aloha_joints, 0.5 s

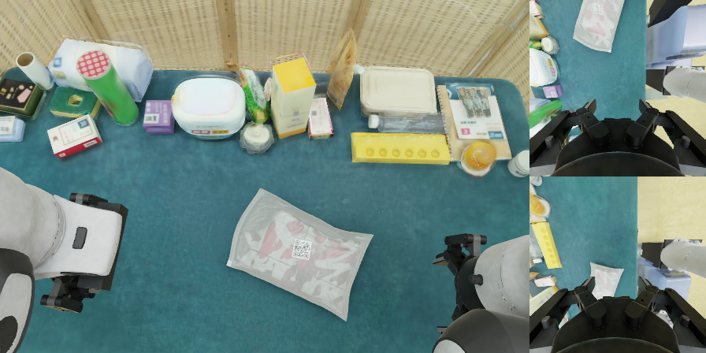R joints 1 -41 -1 -154 1 112 45, 327 -247 302, -1 3 -100, -100 0 1, 85. L joints 1 -42 -1 -153 -1 113 46, 332 250 310, 2 -1 -100, -100 0 -2, 85. Camera 272 10 866, 35 2 -94, 9 -100 1
[0.015, -0.727, -0.019, -2.679, -0.017, 1.970, 0.801, 1.00, 0.012, -0.710, -0.018, -2.686, 0.018, 1.962, 0.779, 1.00]

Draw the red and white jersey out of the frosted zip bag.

[0.014, -0.505, -0.022, -2.577, -0.133, 1.953, 0.650, 0.71, -0.012, -0.460, -0.082, -2.561, 0.130, 1.926, 0.849, 0.62]
